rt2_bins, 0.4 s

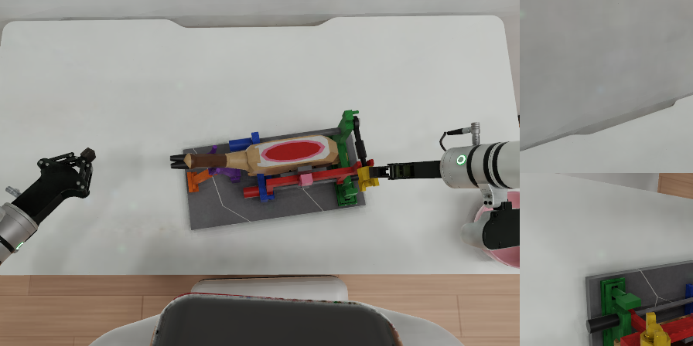R 292 -205 190, 18 42 -89, -12 91 40, 40. L 322 298 221, 78 -46 -42, -51 -86 -1, 0. Camera 145 3 861, 22 1 -98, -2 -100 -2

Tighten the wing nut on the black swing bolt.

0 125 136 112 128 128 128 79 128 128 128 128 128 128 255
